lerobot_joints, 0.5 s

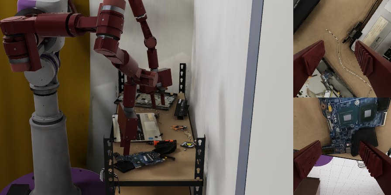R joints 13 62 -35 -103 95 61 57, 336 -290 58, -10 -2 -99, 22 -98 0, 57. L joints 154 -98 -96 -89 -14 -13 -123, 478 152 56, 13 -13 -98, -80 -60 -3, 46. Camera 416 -1781 866, 0 93 -37, 100 0 0
{"right_j1.pos": 13.0, "right_j2.pos": 61.7, "right_j3.pos": -34.9, "right_j4.pos": -102.7, "right_j5.pos": 95.2, "right_j6.pos": 61.0, "right_j7.pos": 56.8, "right_grip.pos": 62, "left_j1.pos": 154.4, "left_j2.pos": -97.6, "left_j3.pos": -95.9, "left_j4.pos": -88.9, "left_j5.pos": -13.5, "left_j6.pos": -12.8, "left_j7.pos": -122.8, "left_grip.pos": 50}

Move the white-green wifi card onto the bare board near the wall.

{"right_j1.pos": 13.0, "right_j2.pos": 61.7, "right_j3.pos": -34.9, "right_j4.pos": -102.7, "right_j5.pos": 95.2, "right_j6.pos": 61.0, "right_j7.pos": 56.8, "right_grip.pos": 61, "left_j1.pos": 152.3, "left_j2.pos": -89.0, "left_j3.pos": -90.2, "left_j4.pos": -96.1, "left_j5.pos": -3.0, "left_j6.pos": -15.1, "left_j7.pos": -110.4, "left_grip.pos": 50}
